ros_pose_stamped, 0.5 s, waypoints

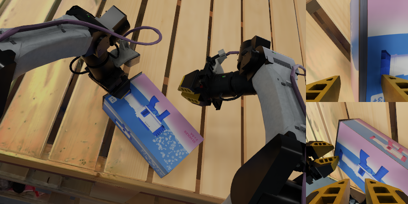R 372 -177 154, 12 62 -78, -19 -75 -63, 17. L 370 -5 73, 4 -43 -90, -55 -76 34, 46. Camera 1 -5 709, 49 -15 -86, 16 -95 26
right_pose: {position: {x: 0.3724, y: -0.1773, z: 0.1545}, orientation: {x: -0.936, y: 0.112, z: -0.024, w: 0.334}}
right_gripper: {position: 0.0166}
left_pose: {position: {x: 0.3704, y: -0.0049, z: 0.0729}, orientation: {x: 0.936, y: -0.275, z: 0.083, w: 0.205}}
left_gripper: {position: 0.0459}

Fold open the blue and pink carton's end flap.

right_pose: {position: {x: 0.3945, y: -0.1807, z: 0.1387}, orientation: {x: -0.904, y: 0.121, z: 0.008, w: 0.409}}
right_gripper: {position: 0.0107}
left_pose: {position: {x: 0.3907, y: 0.0197, z: 0.0518}, orientation: {x: 0.913, y: -0.252, z: 0.047, w: 0.317}}
left_gripper: {position: 0.0455}
